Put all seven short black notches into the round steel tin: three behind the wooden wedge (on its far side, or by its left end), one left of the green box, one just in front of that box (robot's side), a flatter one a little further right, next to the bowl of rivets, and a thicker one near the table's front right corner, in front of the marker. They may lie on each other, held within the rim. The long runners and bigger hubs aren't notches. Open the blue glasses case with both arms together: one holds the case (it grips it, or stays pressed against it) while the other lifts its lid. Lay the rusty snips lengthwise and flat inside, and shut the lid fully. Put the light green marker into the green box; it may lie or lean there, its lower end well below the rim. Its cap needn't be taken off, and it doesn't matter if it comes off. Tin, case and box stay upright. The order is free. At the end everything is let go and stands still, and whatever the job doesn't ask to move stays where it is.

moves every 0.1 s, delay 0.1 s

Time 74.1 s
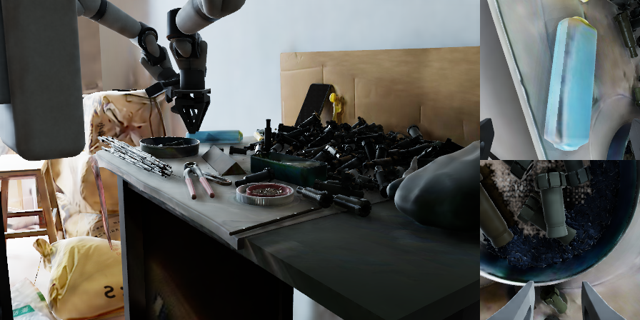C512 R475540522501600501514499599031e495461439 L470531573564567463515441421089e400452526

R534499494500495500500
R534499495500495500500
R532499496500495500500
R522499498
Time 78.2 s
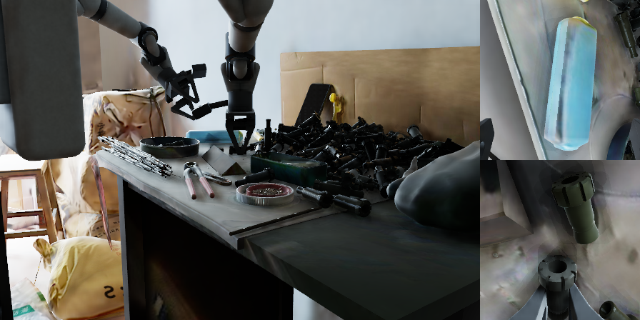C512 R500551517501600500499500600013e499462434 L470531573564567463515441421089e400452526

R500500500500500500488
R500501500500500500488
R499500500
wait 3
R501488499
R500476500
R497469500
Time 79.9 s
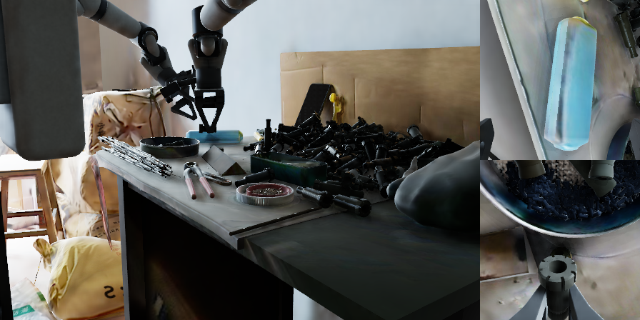C512 R481539518502600502492498600013e500457434 L470531573564567463515441421089e400452526

R466500499499496500490
R476499500
R486507499
R492514498
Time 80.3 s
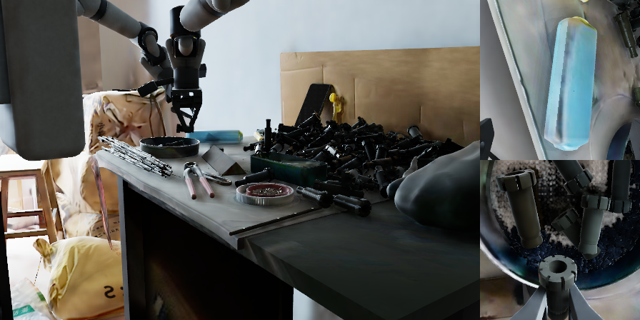C512 R469539518500600502487499599013e497459436 L470531573564567463515441421089e400452526

R491515498
R495508500
R498506501
R501508501
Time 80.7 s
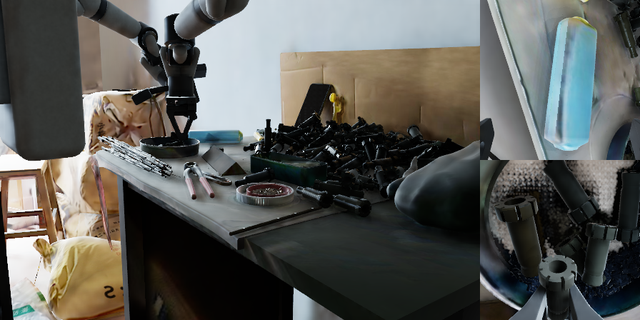C512 R466543518500600500487500599013e496461437 L470531573564567463515441421089e400452526

R501509499
R499507499
R498506500
R498506500
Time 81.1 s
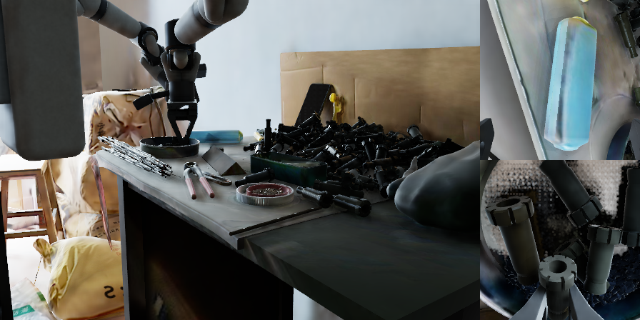C512 R467546518501600500488500599013e495463437 L470531573564567463515441421089e400452526

R499506500
R499505500
R499503500
R499502500500498500514
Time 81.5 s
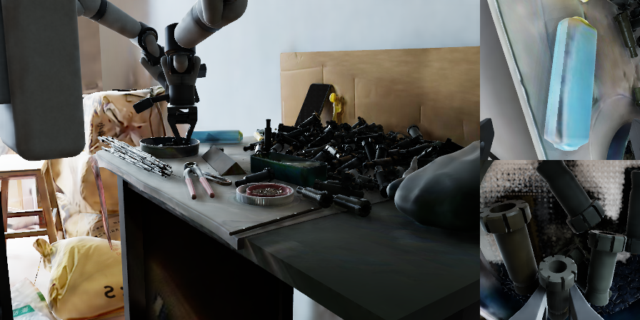C512 R467548518500600500488500599013e495464438 L470531573564567463515441421089e400452526

R499501500500498500510
R500501500500500499508
hold
hold
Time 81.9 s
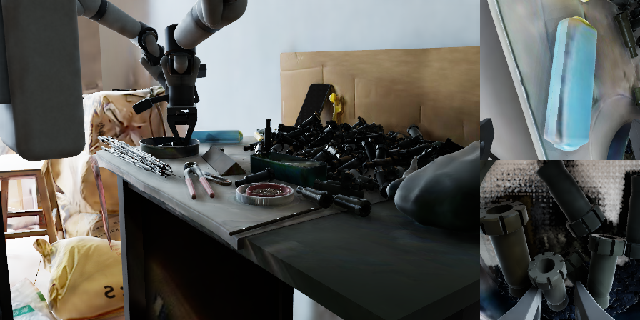C512 R467548518500600501487499599022e494464438 L470531573564567463515441421089e400452526

hold
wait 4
R501487500
R501474500
R512473502500497500508
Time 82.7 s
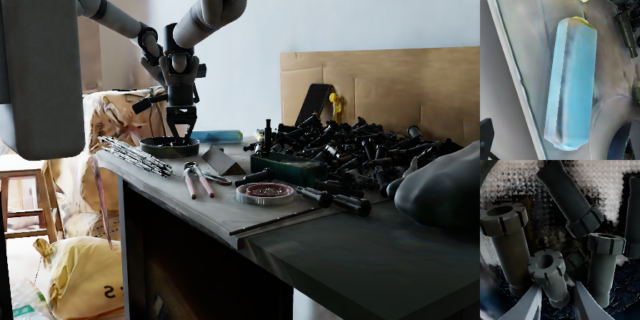C512 R466546518501600501487499599022e495463438 L470531573564567463515441421089e400452526

R527481504500496500508
R539494500498495500505
R538500500498496500500
R524500500
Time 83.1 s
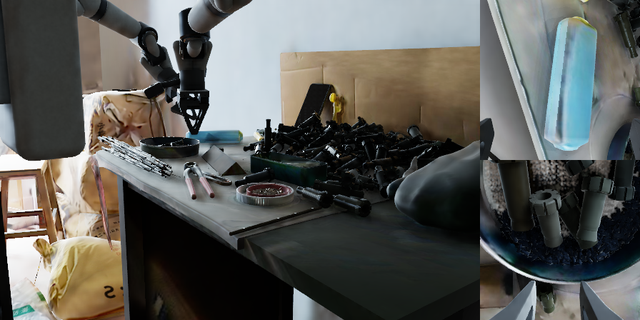C512 R475540520501600501480499598029e498458436 L470531573564567463515441421089e400452526

R517499501500497500500
R518499502500496500500
R520499503500497500500
R516500503
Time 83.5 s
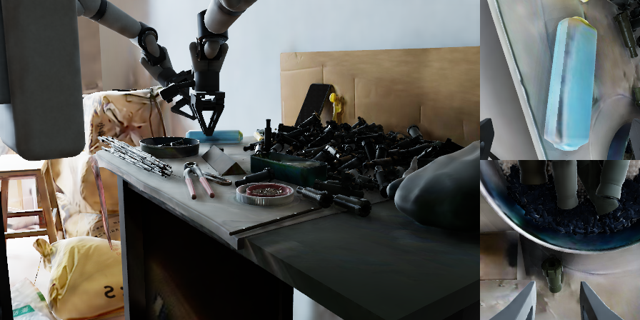C512 R482541520500600499476501597029e499457436 L470531573564567463515441421089e400452526

R508499503
R504501502
R501503502
R502504502
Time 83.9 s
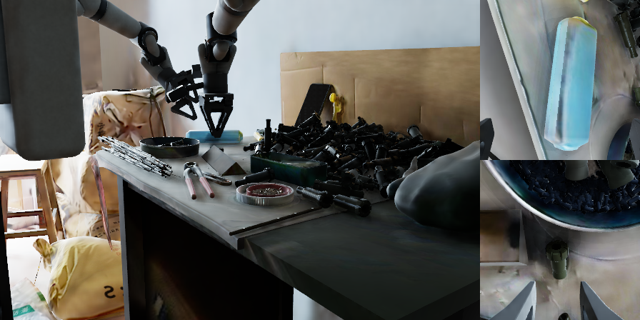C512 R487542520501600499475501597029e499457436 L470531573564567463515441421089e400452526

R499504503
R498503503
R498503502
R498503502
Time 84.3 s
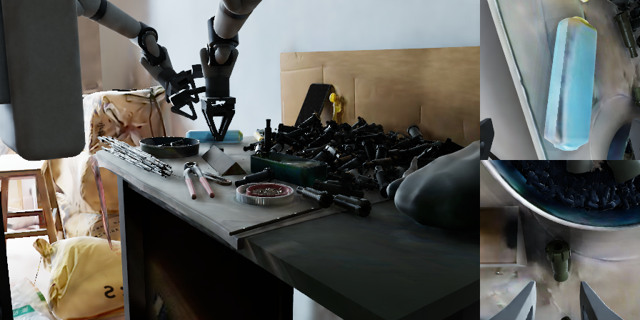C512 R487544520501600499476501597029e498458437 L470531573564567463515441421089e400452526

R498502502
R498500502
R498499502
R498498502
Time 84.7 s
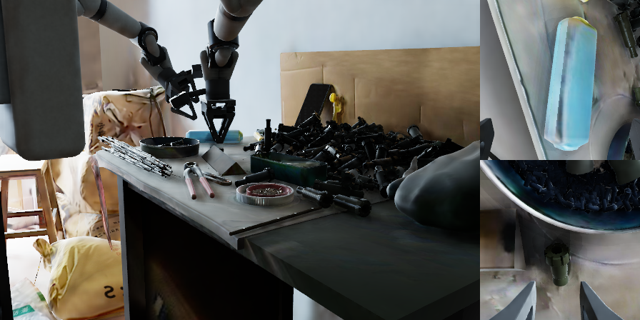C512 R487545520501600499476501597029e498459437 L470531573564567463515441421089e400452526

R499498502
R499499502
R499499502
hold
hold
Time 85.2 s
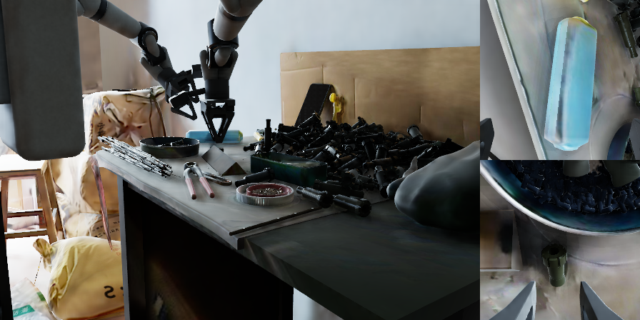C512 R487545521501600500475501597029e498459437 L470531573564567463515441421089e400452526

hold
R501502499500494500496
R502504498500489500500
R503507499500493500500
R502508500
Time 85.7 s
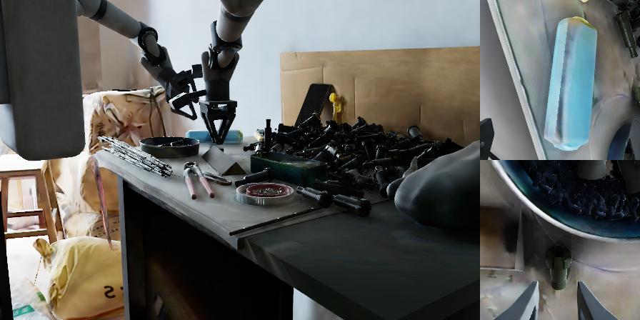C512 R488546520501600500466501594025e497459437 L470531573564567463515441421089e400452526

R498509500
R498506500
R498505500
R499505500
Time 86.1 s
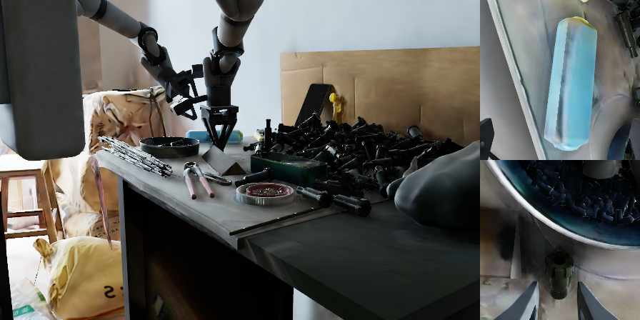C512 R488549520501600500466500594025e496460438 L470531573564567463515441421089e400452526

R499506500
R500506500
R499505500
R499503500
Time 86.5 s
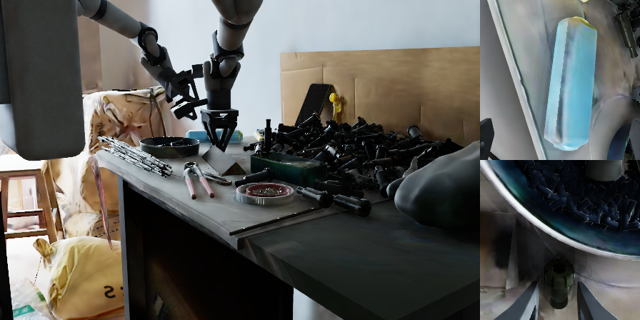C512 R488551520501600500466501594025e495461439 L470531573564567463515441421089e400452526

R499502500
R500501500500500500475
R499500500500500500475
R500500500500500500490
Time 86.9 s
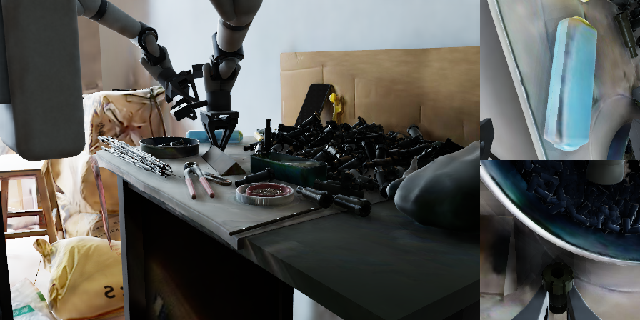C512 R488551520501600500466500594011e495461439 L470531573564567463515441421089e400452526

R499500500500500500490
R499500500500500500490
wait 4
R500488500
R500476500
R502467500
R507466497
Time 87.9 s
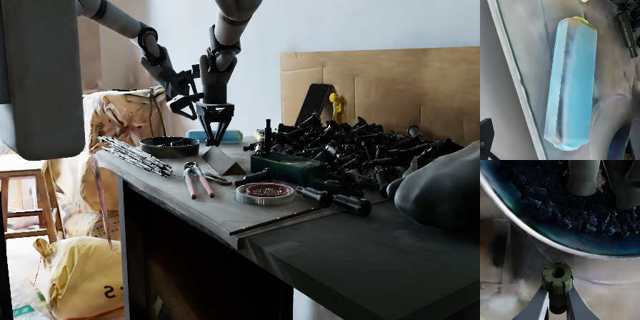C512 R485544521499600501464499593011e497459438 L470531573564567463515441421089e400452526

R496476497
R484484500500500498490
R473494500
R468501500498498500490
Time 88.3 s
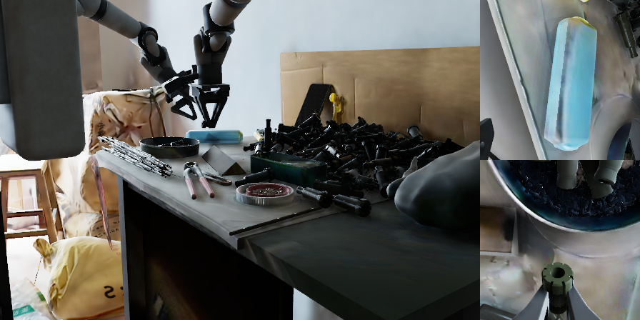C512 R482536522502600502465499594011e499455437 L470531573564567463515441421089e400452526

R466502502
R463502502
R464503501500498500490
R464503502
